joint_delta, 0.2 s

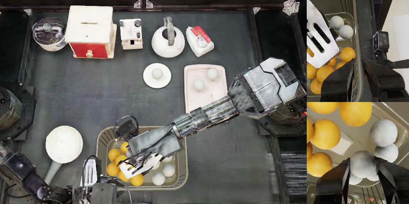R joints 21 36 -18 2 81 76, -179 -24 47, 1 -15 -99, 56 -82 13, 32. L joints -47 11 21 56 43 -83, -258 64 127, 6 -71 -71, -100 1 -9, 7. Camera -294 -12 867, 35 -2 -93, -3 -100 1

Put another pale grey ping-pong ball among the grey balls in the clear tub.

R500500500500500500480 L500500500500500500493
